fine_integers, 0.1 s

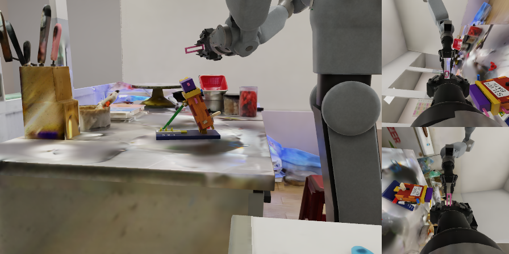R 442 -100 282, 48 87 -9, 17 1 99, 29. L 435 -78 285, 48 -87 -8, -18 -1 -98, 19. Camera 256 1110 236, 17 -97 -18, -99 -17 0
44187,-10021,28168,6917,20441,19407,2882,43484,-7818,28464,-7036,20353,-19544,1921

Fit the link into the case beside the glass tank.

43581,-11730,28356,6994,20365,19350,2960,43484,-7818,28465,-7044,20358,-19544,0
